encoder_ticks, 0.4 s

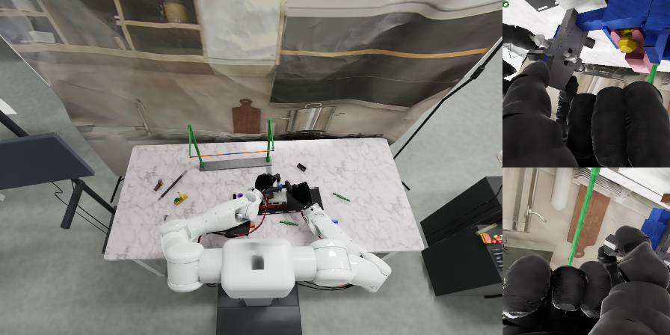R joints -92 -43 53 -92 -64 10 -47, 448 -160 161, 50 67 -54, -71 -4 -70, 15, tips 7 -149 194, -4 -159 184, -12 -132 120, 20 -127 119, 24 -145 107. L joints 52 -63 -14 -100 23 35 11, 449 -121 181, 5 -87 -49, 100 5 1, 20, tips -9 143 207, -5 165 192, -15 134 118, 3 130 110, 11 131 104. Camera -185 2 1382, 52 1 -85, -2 -100 -2
1005,1556,2650,1007,1321,2164,1513,15,7,-149,194,-4,-159,184,-12,-132,120,20,-127,119,24,-145,107,2644,1330,1884,913,2310,2447,2172,20,-9,143,207,-5,165,192,-15,134,118,3,130,110,11,131,104

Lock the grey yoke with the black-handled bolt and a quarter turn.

1005,1554,2653,1011,1319,2161,1512,30,2,-144,198,-7,-165,188,-12,-132,120,20,-127,119,24,-145,107,2644,1330,1884,913,2310,2447,2172,35,-16,137,210,-8,171,195,-15,134,118,3,130,109,11,131,104
